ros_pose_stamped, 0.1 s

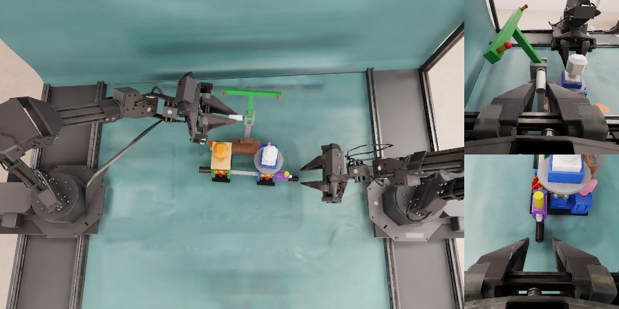R 69 -190 51, 4 80 -60, 100 -5 0, 33. L 193 9 178, -7 -97 -21, -100 6 4, 12. Camera -159 -6 1039, 28 2 -96, 1 -100 -1
right_pose: {position: {x: 0.0692, y: -0.1898, z: 0.0508}, orientation: {x: -0.649, y: -0.617, z: -0.323, w: 0.307}}
right_gripper: {position: 0.0329}
left_pose: {position: {x: 0.1927, y: 0.0085, z: 0.1777}, orientation: {x: 0.543, y: -0.559, z: 0.418, w: 0.467}}
left_gripper: {position: 0.0120}

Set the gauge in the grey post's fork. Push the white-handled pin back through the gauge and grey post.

right_pose: {position: {x: 0.0692, y: -0.1898, z: 0.0508}, orientation: {x: -0.649, y: -0.616, z: -0.323, w: 0.307}}
right_gripper: {position: 0.0328}
left_pose: {position: {x: 0.1925, y: 0.0055, z: 0.1774}, orientation: {x: 0.542, y: -0.558, z: 0.419, w: 0.469}}
left_gripper: {position: 0.0000}
